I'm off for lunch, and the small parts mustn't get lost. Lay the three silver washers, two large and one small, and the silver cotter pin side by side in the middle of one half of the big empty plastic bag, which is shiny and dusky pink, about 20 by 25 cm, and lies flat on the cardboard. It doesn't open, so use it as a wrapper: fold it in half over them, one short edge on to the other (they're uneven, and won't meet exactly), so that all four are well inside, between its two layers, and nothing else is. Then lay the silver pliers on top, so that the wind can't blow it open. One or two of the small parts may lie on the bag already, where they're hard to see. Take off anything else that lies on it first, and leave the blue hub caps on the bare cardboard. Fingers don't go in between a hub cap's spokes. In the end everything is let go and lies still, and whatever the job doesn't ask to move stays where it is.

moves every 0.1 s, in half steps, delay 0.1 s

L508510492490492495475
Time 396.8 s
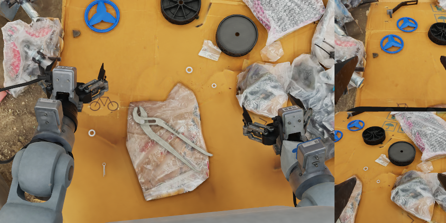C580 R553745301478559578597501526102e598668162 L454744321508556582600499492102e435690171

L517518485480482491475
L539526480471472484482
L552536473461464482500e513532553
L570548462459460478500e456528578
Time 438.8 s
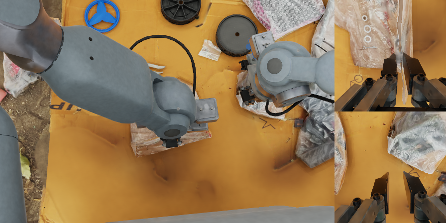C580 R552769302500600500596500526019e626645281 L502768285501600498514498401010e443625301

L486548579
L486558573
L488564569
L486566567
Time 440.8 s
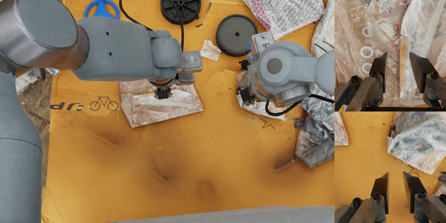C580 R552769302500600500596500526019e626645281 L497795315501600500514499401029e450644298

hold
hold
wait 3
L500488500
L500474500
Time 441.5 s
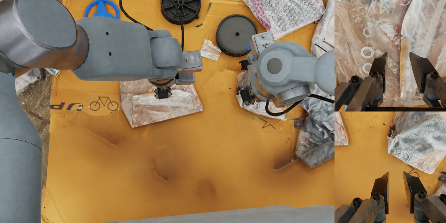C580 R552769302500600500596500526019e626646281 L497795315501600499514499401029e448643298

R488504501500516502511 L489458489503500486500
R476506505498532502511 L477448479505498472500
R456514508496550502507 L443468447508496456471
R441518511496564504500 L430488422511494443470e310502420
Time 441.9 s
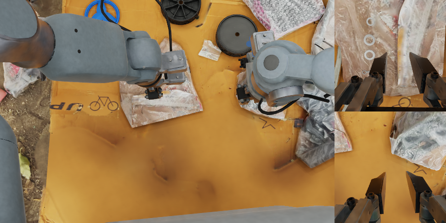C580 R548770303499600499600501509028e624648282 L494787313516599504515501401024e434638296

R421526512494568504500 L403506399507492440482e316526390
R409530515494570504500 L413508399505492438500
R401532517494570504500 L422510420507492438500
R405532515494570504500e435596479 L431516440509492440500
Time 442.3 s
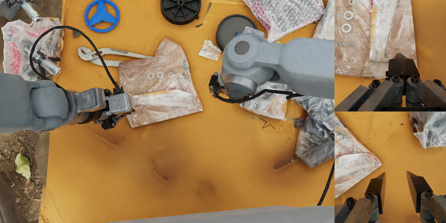C580 R534774305495600497594504465029e615657285 L481786299554584512519502402000e403640279

R403532515494570504500e430604462 L448528463508494454500
R399534509492574506500 L465534482506496468500e494588430
R403534511492572506500 L484520499505496484500e491556445
R409534513494572504500e415588445 L488510507502494498500
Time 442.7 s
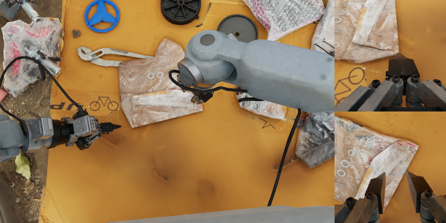C580 R514780308491600496564503423029e601675281 L472789290580558517521499402000e397657263

R431538510494556502500e421582434 L502498508
R444542495492544504500 L504498506e491506479
R476536499496524502500 L504498504e487508473
R490528497498506502500 L502498504
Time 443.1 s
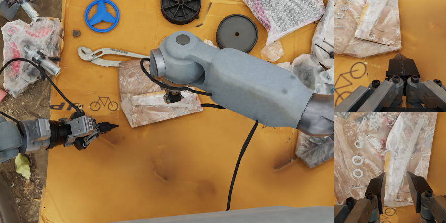C580 R498788311487599498526501404029e585690271 L470790290580557519524499403000e395659258

R500516500e485518477
R498504500e487514479
R494500494
hold
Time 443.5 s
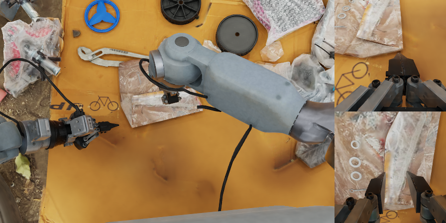C580 R498790311487599497525501403029e583693268 L471790291580557520524500403000e395660257

hold
hold
hold
hold
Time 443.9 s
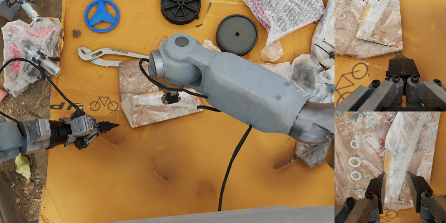C580 R498790311487599497525501403029e582693267 L471790291580557520524500403000e394660257

hold
R500508502
R498516502
R500522502
R500524500
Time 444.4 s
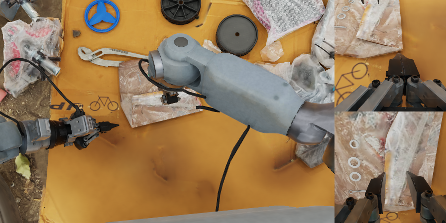C580 R497792311486599497525501403029e581693267 L471790291580557520524500403000e394660256

R500518500e485512483
R500512500e487512481
R498506498498502500488
R502504500500502500488
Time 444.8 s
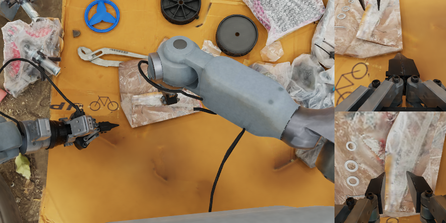C580 R497795311487599497525501403029e579695265 L471790291580557520524500403000e394660256

R502502500500500500482
R502500500500500500488
R502500502500500500486
R502502502500500500490
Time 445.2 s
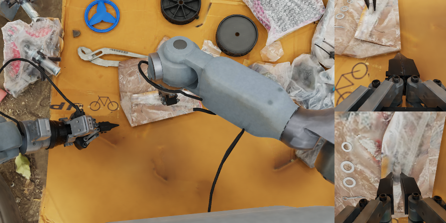C580 R497796311486599497525500403010e579695264 L471790291580557520524500403000e394660256

R502500502500500500491e494506492
R502500502500500500491e494506492
R496500496
R496500498
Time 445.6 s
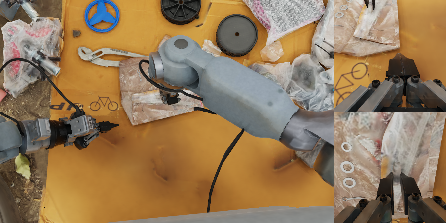C580 R497796312487599497524500403010e578696263 L471790291580557520524500403000e394660256

hold
hold
hold
hold
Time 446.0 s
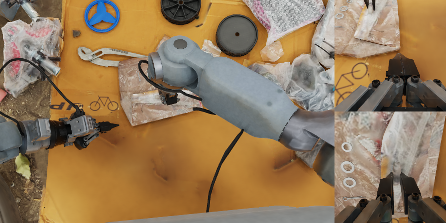C580 R497796311487599497525500403010e578696263 L471790291580557520524500403000e394660256

hold
R503500490
R503500482
R506500470500502500491
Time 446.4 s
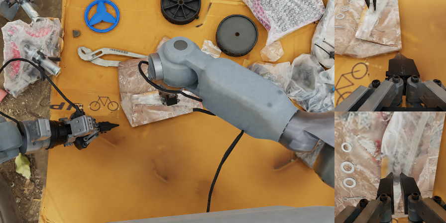C580 R497796311486599497525500403010e578696263 L471790291580557520524500403000e394660256

R508498460
R509498448500502500491e517516453
R509498444e515518443
R505496438498504500491
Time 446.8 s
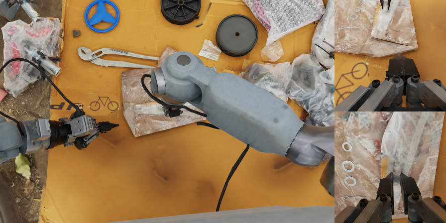C580 R499796302487599498523501403010e582698256 L471790291580557520524500403000e394660256

R507496442
R507490442500502502491
R509486442e517512435
R507482450502502500491e508512434
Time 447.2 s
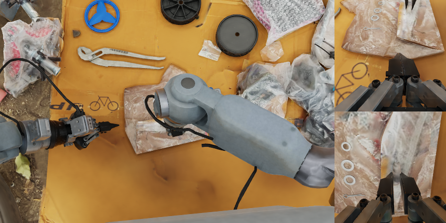C580 R501795292487599497521500402010e586700249 L471790291580557520524500403000e394660256

R498478454
R500480468
R503486478500502500491e500504464
R501492488e494506470
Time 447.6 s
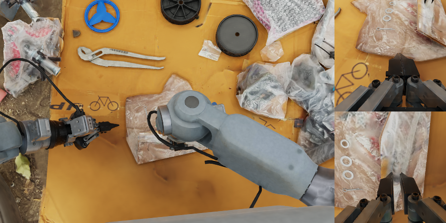C580 R502791284487599498520501402009e588701239 L471790291580557520524500403000e394660256

R496496492
hold
hold
hold
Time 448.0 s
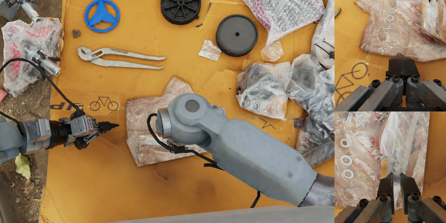C580 R502790282487599498519500402009e587702235 L471790291580557520524500403000e395660257

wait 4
L510504505
L520508509
L533512518
L537516524e515530491
L531520522e515534483
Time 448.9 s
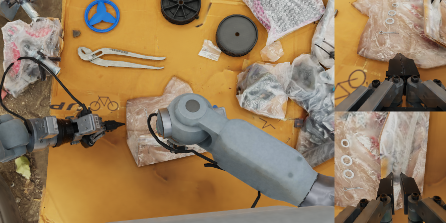C580 R502790282487599498519500402009e587702235 L475792292580557519523499403000e397662258

L523522517
L512520509
L504514506
L498512504e503516482
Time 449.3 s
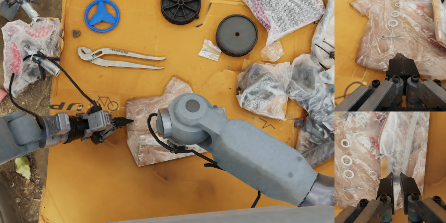C580 R502790282487599498519500402009e587702235 L479796294580557519524499403000e399667256

L500510504e501518478
L498506504
L496502504
L496500504
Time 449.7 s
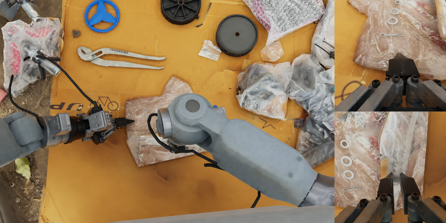C580 R502790282487599498519500402009e587702235 L480797294580557519524499403000e400670253

hold
hold
hold
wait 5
R498488506500494500491
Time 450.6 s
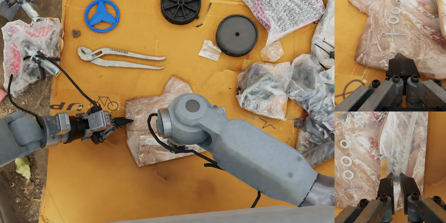C580 R502790282487599498519500402009e587702236 L479797295580557519524499403000e400670253

R497474510500490500491
R493460526500492500491
R488452533e487502515
R485452551e475504521
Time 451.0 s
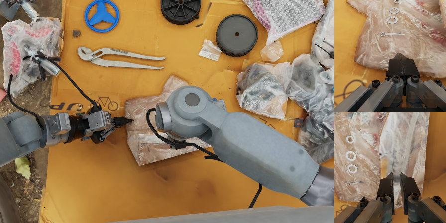C580 R502785285488599497524500403009e587701240 L479797295580557519524499403000e400670253

R479458561
R480470575
R480480581
R482496577
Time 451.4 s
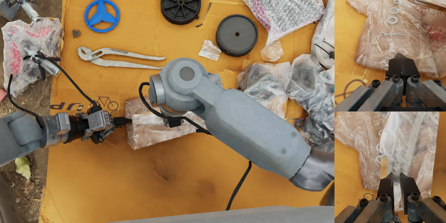C580 R499778295487599497524500403009e582701246 L479797295580557520524499403000e400670253

R484508575
R487526561
R489536551
R497524526e491492524
